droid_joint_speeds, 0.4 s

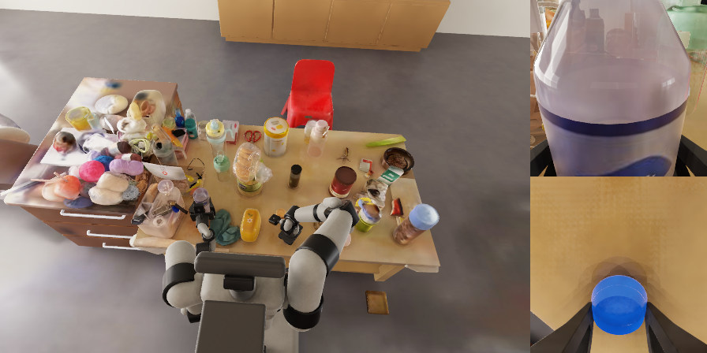R joints -65 23 -112 -76 77 35 3, 325 -155 27, -1 0 -100, 82 -58 -1, 35. L joints 30 2 8 -98 -1 -21 -2, 470 258 85, 99 17 -1, 17 -99 1, 66. Camera -165 -45 1263, 56 1 -83, 5 -100 2

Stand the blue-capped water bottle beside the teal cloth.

[0.00, -0.01, 0.00, 0.01, 0.02, 0.02, 0.01, 0.38, 0.00, -0.01, 0.00, -0.01, -0.02, 0.01, 0.00, 0.06]
